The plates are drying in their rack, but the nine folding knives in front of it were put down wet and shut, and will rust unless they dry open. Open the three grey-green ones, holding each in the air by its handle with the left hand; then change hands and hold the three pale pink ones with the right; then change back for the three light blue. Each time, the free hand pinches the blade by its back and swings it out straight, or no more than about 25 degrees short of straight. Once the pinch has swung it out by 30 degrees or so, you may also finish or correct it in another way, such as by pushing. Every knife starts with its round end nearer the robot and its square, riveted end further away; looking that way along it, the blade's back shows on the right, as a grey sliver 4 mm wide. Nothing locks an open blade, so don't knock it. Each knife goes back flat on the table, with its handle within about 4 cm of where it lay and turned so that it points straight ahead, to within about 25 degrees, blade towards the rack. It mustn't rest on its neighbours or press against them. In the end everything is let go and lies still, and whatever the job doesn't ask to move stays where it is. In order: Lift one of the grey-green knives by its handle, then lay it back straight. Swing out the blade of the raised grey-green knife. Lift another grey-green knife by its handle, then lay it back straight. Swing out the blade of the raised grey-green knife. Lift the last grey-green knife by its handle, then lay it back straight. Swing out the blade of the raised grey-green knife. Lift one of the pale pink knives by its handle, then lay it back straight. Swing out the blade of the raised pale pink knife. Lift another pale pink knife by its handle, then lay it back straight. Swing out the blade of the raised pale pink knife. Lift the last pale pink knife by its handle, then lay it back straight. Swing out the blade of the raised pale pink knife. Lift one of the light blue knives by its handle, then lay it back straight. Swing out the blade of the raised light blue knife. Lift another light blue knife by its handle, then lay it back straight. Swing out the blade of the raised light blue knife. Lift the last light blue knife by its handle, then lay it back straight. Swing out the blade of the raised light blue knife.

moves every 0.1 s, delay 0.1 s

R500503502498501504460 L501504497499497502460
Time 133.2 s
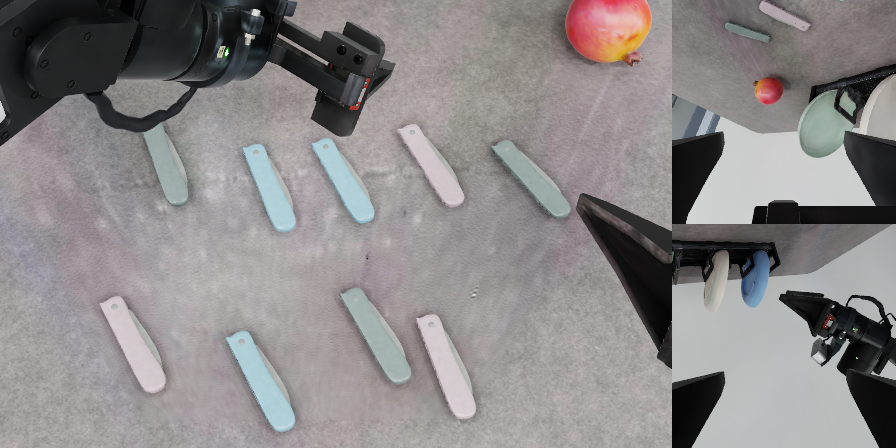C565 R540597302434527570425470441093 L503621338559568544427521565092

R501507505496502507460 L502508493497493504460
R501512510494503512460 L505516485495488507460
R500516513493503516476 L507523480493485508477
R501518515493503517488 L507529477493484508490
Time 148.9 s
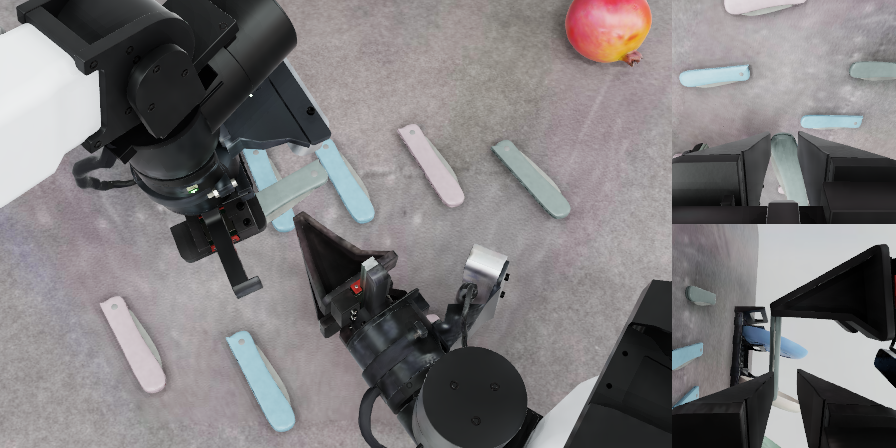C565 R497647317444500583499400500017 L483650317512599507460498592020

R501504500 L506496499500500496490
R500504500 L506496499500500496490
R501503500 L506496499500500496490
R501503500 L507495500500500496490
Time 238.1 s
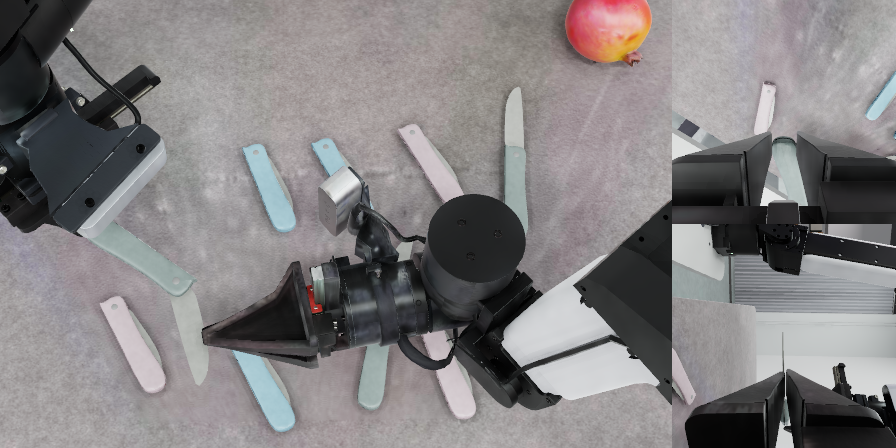C565 R480647294402502479499400499001 L459647316512599489573499568018

R494501493498488499499 L496501497499513500490
R494501493498487499499 L496501497499513500490
R494501493498488499499 L497501496499513500490
R494501493498488499499 L497501495499513500490
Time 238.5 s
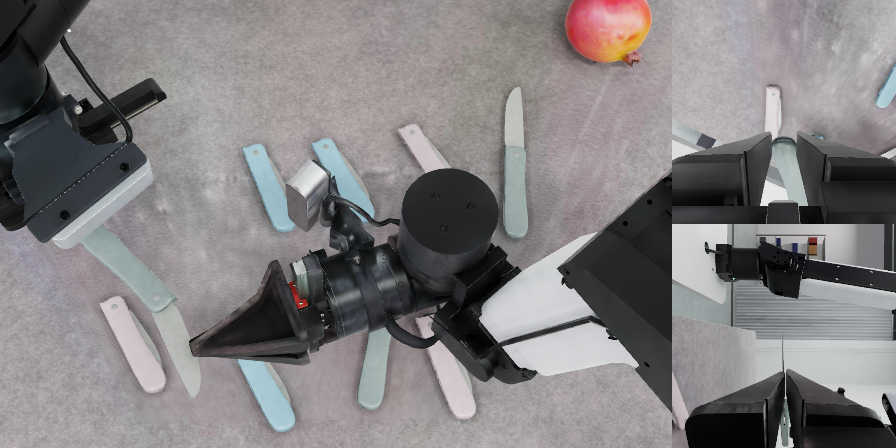C565 R478647292406502465499400499001 L458647316510599487583499556018

R495501494498491499499 L497501496498510500490
R496501496498493499499 L498501496498507500490
R497501497499494500499 L498501496498506500490
R498501497499496499499 L499501496498503500490
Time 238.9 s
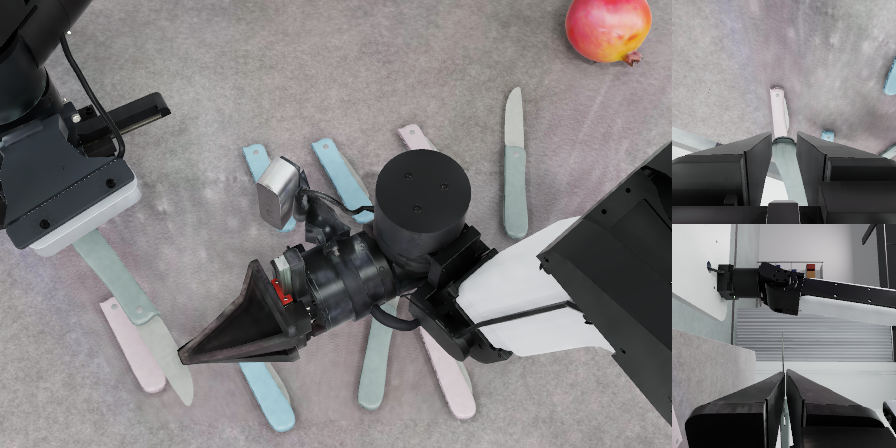C565 R477647291411501455499400500001 L457648315508599486589499545018

R499500498 L499501496
R500501498 L499500496
R500501498 L499500496
L499500497
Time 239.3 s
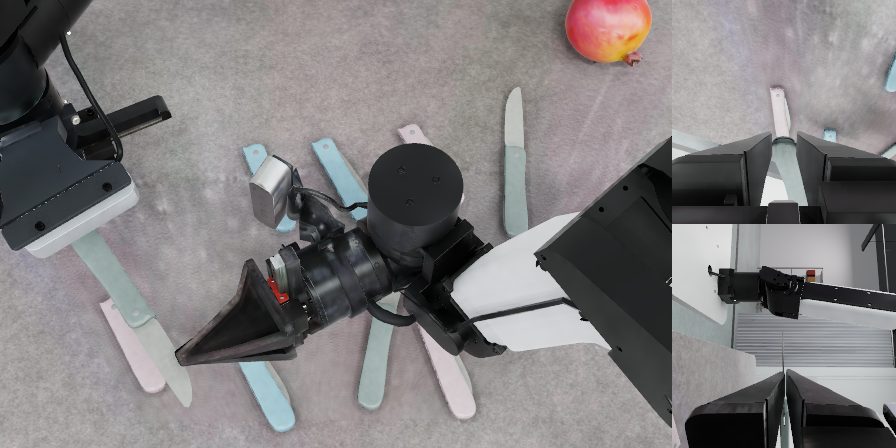C565 R476647290412502453498400500001 L457648315508599486590498543018

L499501497
L499501496
L499500496
L499500497
L499500497
L499500497
L499500497
L499500497
L499500497
L500500498
L500500498
hold
